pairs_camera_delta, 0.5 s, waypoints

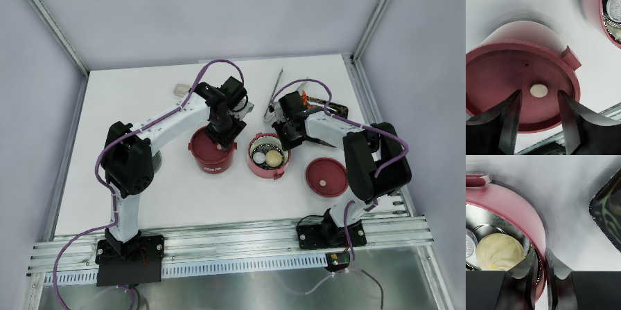R 183 -30 965, -14 13 98, 91 -37 17, 11. L -36 -37 894, 17 29 94, 76 57 -31, 44. Camera 888, -2 -46 -89

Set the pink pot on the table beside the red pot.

R: position x=+0 y=+0 z=+1 rotation rx=+0.2 ry=-0.2 rz=+0.0 grip=+23 | L: position x=-1 y=+3 z=+5 rotation rx=+0.2 ry=+0.0 rz=+0.2 grip=-1
